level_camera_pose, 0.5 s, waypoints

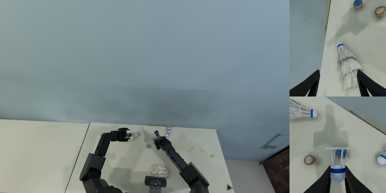R 118 1165 577, -29 75 59, 85 -8 53, 21. L -119 1140 623, 61 65 46, 6 54 -84, 61. Camera 1257, 1 73 68, 100 -1 0
R529791394471575559585492553021 L470785406561565546506554416061

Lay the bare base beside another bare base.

R519786391441572538539484590010 L491779399582550528469579447062
